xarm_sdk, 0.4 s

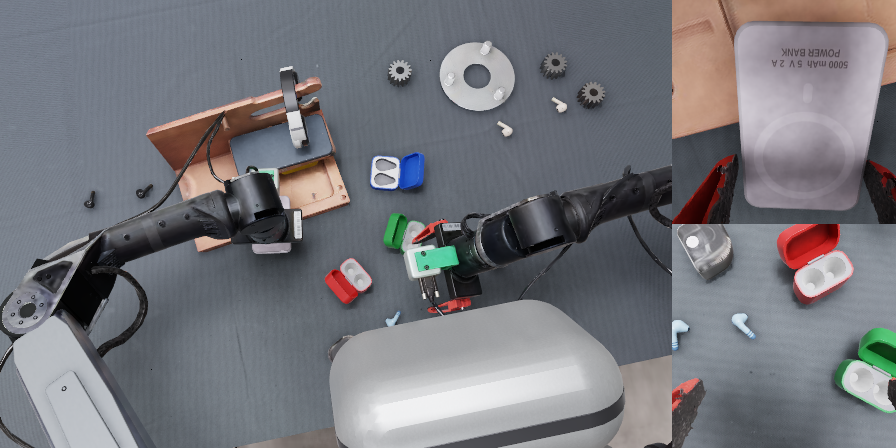R 286 -82 104, 1 50 -86, 100 -2 0, 98. L 408 140 53, 7 -1 -100, -17 -99 0, 64. Camera 165 84 1024, 24 -5 -97, -21 -98 0
right.set_servo_cartesian([285.5, -81.8, 103.5, 179.9, -30.3, 89.0])
right.set_gripper_position(841)
left.set_servo_cartesian([408.1, 140.1, 53.0, -179.8, -3.8, -9.8])
left.set_gripper_position(550)

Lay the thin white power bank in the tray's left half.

right.set_servo_cartesian([285.6, -81.9, 103.5, 179.9, -30.2, 88.9])
right.set_gripper_position(850)
left.set_servo_cartesian([424.0, 127.9, 50.1, -179.4, -4.9, 4.7])
left.set_gripper_position(199)
